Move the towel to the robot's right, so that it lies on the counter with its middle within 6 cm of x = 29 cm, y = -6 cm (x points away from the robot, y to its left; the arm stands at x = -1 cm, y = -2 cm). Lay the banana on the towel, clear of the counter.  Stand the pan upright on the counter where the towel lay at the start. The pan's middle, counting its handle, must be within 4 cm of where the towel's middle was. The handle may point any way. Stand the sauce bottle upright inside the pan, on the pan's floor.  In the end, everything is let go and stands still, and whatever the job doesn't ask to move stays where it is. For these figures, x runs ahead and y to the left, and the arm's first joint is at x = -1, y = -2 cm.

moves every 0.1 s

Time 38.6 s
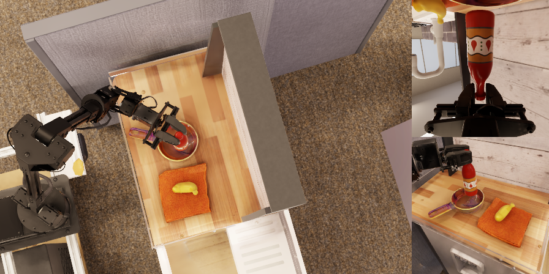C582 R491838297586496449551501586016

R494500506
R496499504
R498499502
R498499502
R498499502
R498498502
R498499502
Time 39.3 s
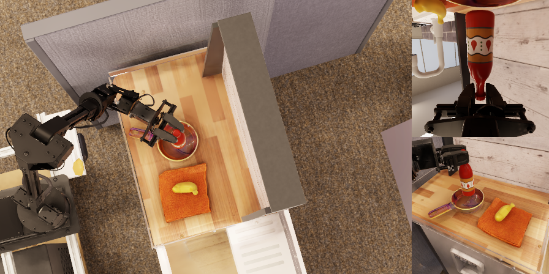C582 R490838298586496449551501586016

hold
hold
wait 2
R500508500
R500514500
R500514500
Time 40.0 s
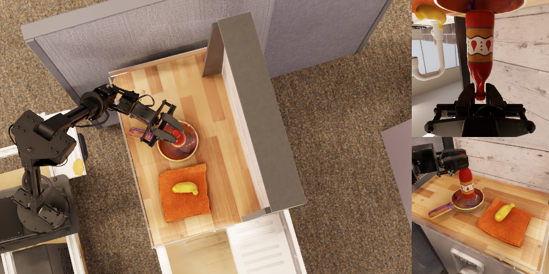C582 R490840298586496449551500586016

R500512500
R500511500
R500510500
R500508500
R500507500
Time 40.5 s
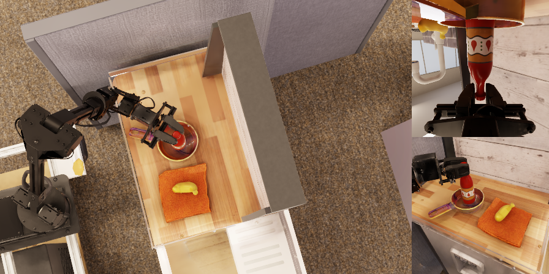C582 R490845298586496449551500586016

R500508500
R500508500
R500506500
R500503500
hold
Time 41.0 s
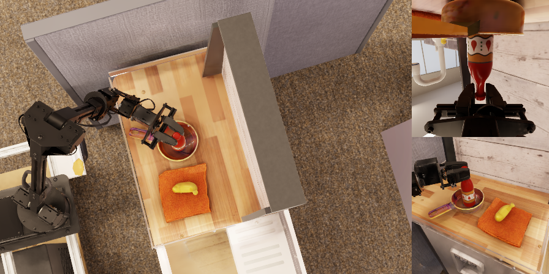C582 R490847298586496449551500586016

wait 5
R500501501500500501535
R500500501500500500535
R500500500499499500527
R500500500500499500508
hold
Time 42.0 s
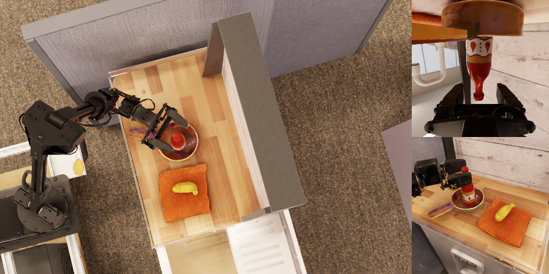C582 R490848298586496449551500586049

hold
hold
R494490503
R488480507
R488472508
R490465506
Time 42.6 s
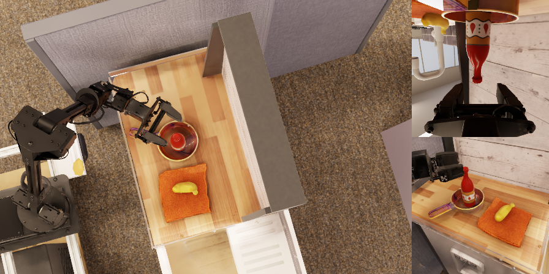C582 R486841301587496450550502587049

R493470503
R495477502
R496488501
R498495500
R499498500
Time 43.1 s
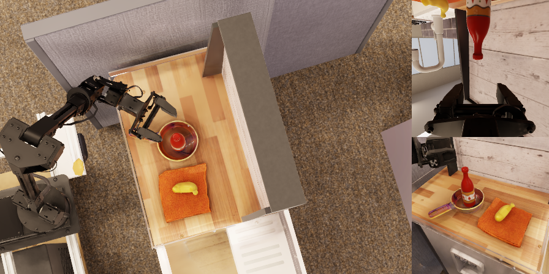C582 R485834302587496451549501587049

R500498499
R500498500
R499497500
hold
hold
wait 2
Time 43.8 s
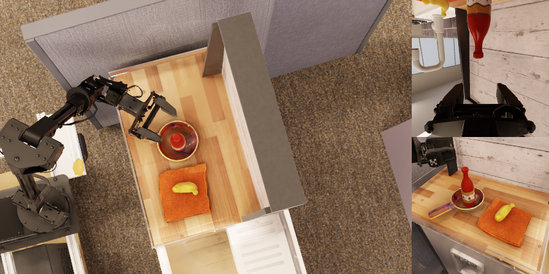C582 R485834302587496450550501587049

hold
hold
hold
hold
hold
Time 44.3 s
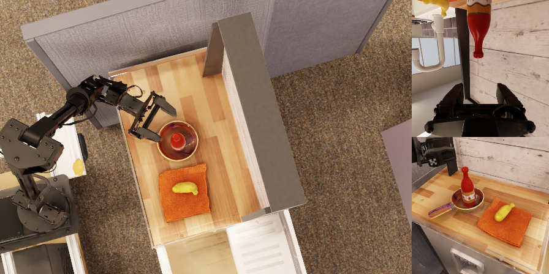C582 R484834302587496450550501587049

hold
hold
hold
hold
hold
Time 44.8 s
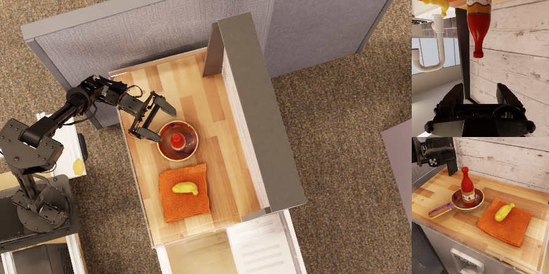C582 R484834302587496450550501587049

done
